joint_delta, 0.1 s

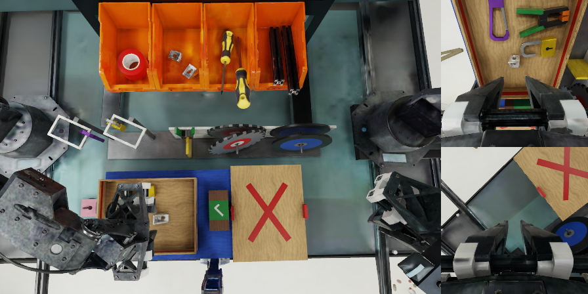R joints 49 -25 28 -1 72 0, -209 -285 241, -20 17 -96, 66 76 0, 20. L joints -34 6 10 6 67 143, -210 120 162, 0 -14 -99, 100 1 0, 33. Camera -147 -6 682, 16 -2 -99, -2 -100 2

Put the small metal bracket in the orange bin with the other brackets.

L502506513502481500499
